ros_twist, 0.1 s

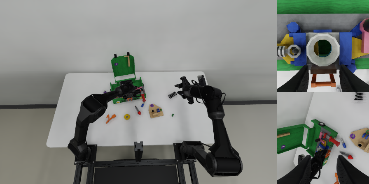R 276 -238 323, 56 35 -75, -66 -36 -66, 33. L 371 43 73, 25 4 -97, 21 -98 1, 38. Camera -126 -9 991, 50 -1 -87, -2 -100 1

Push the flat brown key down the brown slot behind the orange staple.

right_twist: {linear: {x: 0.000, y: 0.000, z: 0.000}, angular: {x: 0.00, y: 0.00, z: 0.00}}
right_gripper: {position: 0.034}
left_twist: {linear: {x: 0.011, y: -0.012, z: 0.070}, angular: {x: 0.00, y: 0.00, z: 0.00}}
left_gripper: {position: 0.038}
